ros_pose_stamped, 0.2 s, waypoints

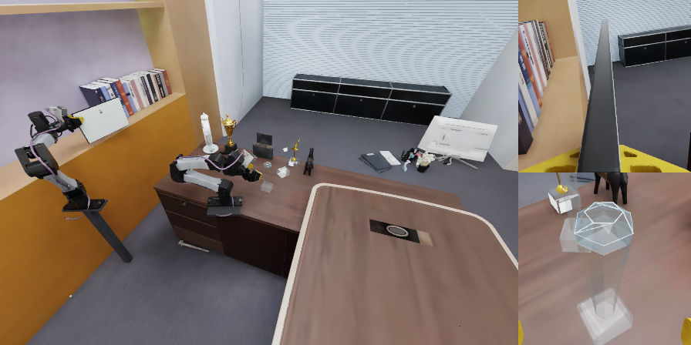R 67 -577 182, 48 -77 -43, -85 -53 1, 83. L 333 431 381, 87 -49 2, -49 -87 -10, 10. Camera -829 -583 908, 77 -1 -64, -2 -100 -1
right_pose: {position: {x: 0.0667, y: -0.5775, z: 0.1824}, orientation: {x: 0.739, y: -0.409, z: 0.467, w: 0.262}}
right_gripper: {position: 0.0835}
left_pose: {position: {x: 0.3328, y: 0.4306, z: 0.3809}, orientation: {x: 0.666, y: -0.214, z: 0.700, w: 0.147}}
left_gripper: {position: 0.0096}

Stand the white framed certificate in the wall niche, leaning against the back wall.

right_pose: {position: {x: 0.0667, y: -0.5774, z: 0.1816}, orientation: {x: 0.737, y: -0.411, z: 0.466, w: 0.266}}
right_gripper: {position: 0.0832}
left_pose: {position: {x: 0.3168, y: 0.4936, z: 0.3928}, orientation: {x: 0.689, y: -0.161, z: 0.691, w: 0.147}}
left_gripper: {position: 0.0000}
